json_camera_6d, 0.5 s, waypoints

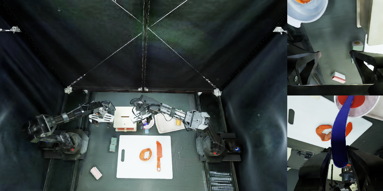R 10 179 1039, 8 69 72, 89 -38 27, 26. L -268 201 1128, -8 61 79, 98 18 -5, 58. Camera 1233, 1 -44 -90
{"right": {"position": [0.010, 0.179, 1.039], "rotation": [-0.456, -0.616, 0.643, 0.887, -0.377, 0.267], "gripper": 0.026}, "left": {"position": [-0.268, 0.201, 1.128], "rotation": [0.172, -0.774, 0.610, 0.982, 0.182, -0.046], "gripper": 0.058}}

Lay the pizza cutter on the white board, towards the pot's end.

{"right": {"position": [0.019, 0.167, 0.960], "rotation": [-0.471, -0.606, 0.642, 0.879, -0.386, 0.281], "gripper": 0.000}, "left": {"position": [-0.253, 0.354, 1.067], "rotation": [0.922, -0.094, 0.377, 0.249, 0.888, -0.387], "gripper": 0.059}}
